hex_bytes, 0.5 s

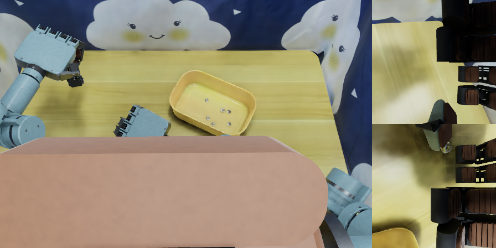R -130 834 368, 11 95 30, 60 18 -78, 19, tips -71 -79 103, -72 -106 108, -50 -118 108, -14 -82 62, 5 -92 53. L -290 679 497, -16 99 2, -10 -4 99, 18, tips -72 83 100, -69 107 104, -47 120 105, -12 82 60, 8 91 52. Camera 846, 1 90 44, 100 -1 0

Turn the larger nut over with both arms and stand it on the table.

81F7F7833800800800D8C800800800800800800800800800800800800800800800800800800800800800DE4800800800800800800800800800800800800800800800
